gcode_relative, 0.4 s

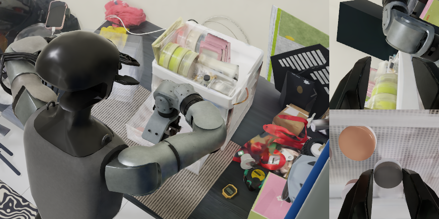R 255 -24 93, 0 0 -100, -11 99 0, 29. L 251 70 277, 11 -98 14, -32 -17 -93, 44. Camera -275 -425 1093, 47 37 -80, 61 -79 0

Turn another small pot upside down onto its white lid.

T1 G91 G1 X2.2 Y0.2 Z2.1 A-0.1 B-0.1 C0.4 S43.7
